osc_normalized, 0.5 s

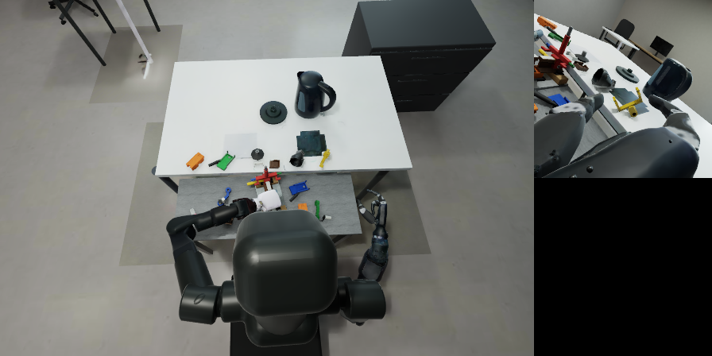R 354 -357 155, 75 66 -3, 58 -64 51, 46, tips -1 94 169, -4 160 182, -10 98 117, -31 99 119, -48 100 120. L 371 6 -2, 20 3 -98, 21 -98 2, 21, tips -7 113 157, -6 161 167, 8 110 110, 33 113 109, 41 114 111. Camera 40 24 1092, 40 1 -92, -2 -100 -2

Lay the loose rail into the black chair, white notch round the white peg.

[0.000, 0.000, 0.000, 0.000, 0.000, 0.000, -0.13, 0.000, 0.000, 0.000, 0.000, 0.000, 0.000, 0.000, 0.000, 0.000, 0.000, 0.000, 0.000, 0.000, 0.000, 0.000, 0.032, -0.019, 0.011, 0.000, 0.000, 0.000, 1.00, 0.000, 0.000, 0.000, 0.000, 0.000, 0.000, 0.000, 0.000, 0.000, 0.000, 0.000, 0.000, 0.000, 0.000, 0.000]
